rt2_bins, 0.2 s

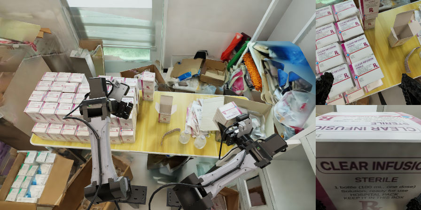R 265 -266 320, 89 40 -22, 43 -90 9, 65. L 312 182 315, 60 -19 -78, -34 -94 -3, 92. Camera -107 10 970, 55 2 -84, 7 -100 2

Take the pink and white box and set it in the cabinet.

0 113 112 134 131 127 102 84 118 132 127 128 139 153 6
